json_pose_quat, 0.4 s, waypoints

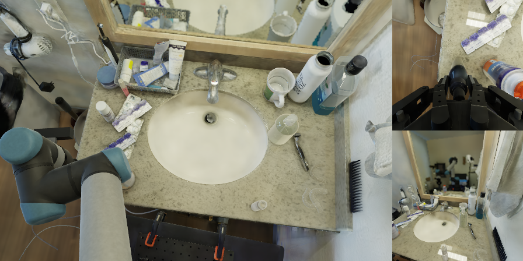R 302 312 142, 0 0 -100, 17 -98 0, 34. Camera 186 -56 1014, 30 3 -95, 11 -99 0
{"arm": {"position": [0.302, 0.312, 0.142], "rotation": [0.000, -0.996, -0.087, -0.002], "gripper": 0.034}}

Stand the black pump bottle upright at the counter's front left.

{"arm": {"position": [0.302, 0.312, 0.137], "rotation": [0.000, -0.996, -0.087, 0.002], "gripper": 0.000}}
